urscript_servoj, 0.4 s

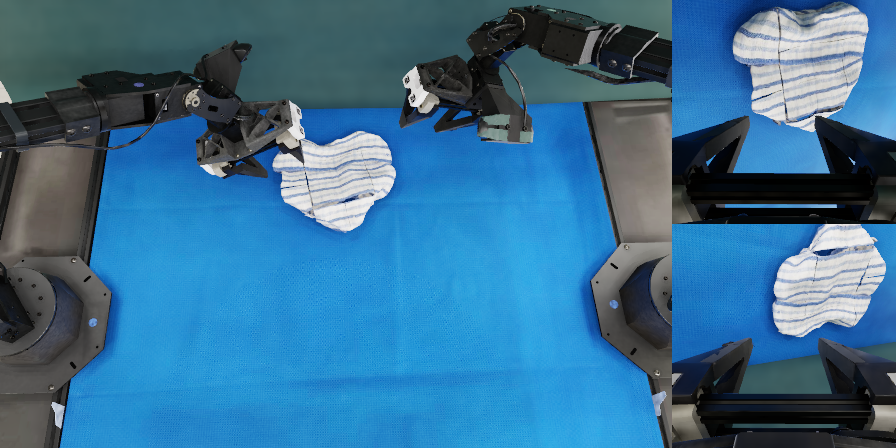R joints -47 9 14 28 55 -162, 263 -116 129, -8 45 -89, -17 87 46, 61. L joints 36 3 25 -19 41 -49, 213 103 114, 6 -43 -90, 12 -89 43, 60. Camera -170 21 801, 38 0 -93, -2 -100 -1
servoj([-0.8129, 0.1503, 0.2477, 0.4951, 0.9655, -2.8245]) # right
rq_move(6) # right
servoj([0.6347, 0.0476, 0.4292, -0.3358, 0.7226, -0.8618]) # left
rq_move(11) # left

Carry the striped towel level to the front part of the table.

servoj([-0.8222, 0.1538, 0.2416, 0.4927, 0.9639, -2.8244]) # right
servoj([0.6648, 0.0351, 0.4222, -0.3428, 0.7147, -0.8613]) # left
rq_move(7) # left
